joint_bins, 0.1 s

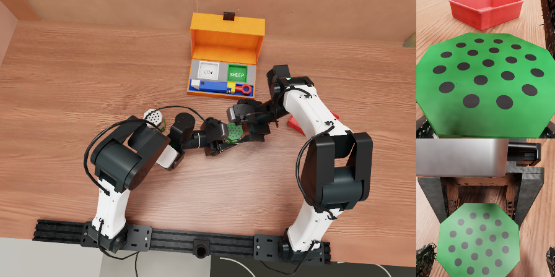R joints 10 116 83 -60 -40 -98, 343 -85 77, -14 62 -77, 96 26 4, 86. L joints -29 127 42 62 44 15, 331 -68 28, 25 -93 -28, -96 -26 0, 60. Camera 56 -8 814, 32 2 -95, 7 -100 1

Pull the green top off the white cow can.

129 129 126 131 128 129 232 128 128 128 128 128 128 144
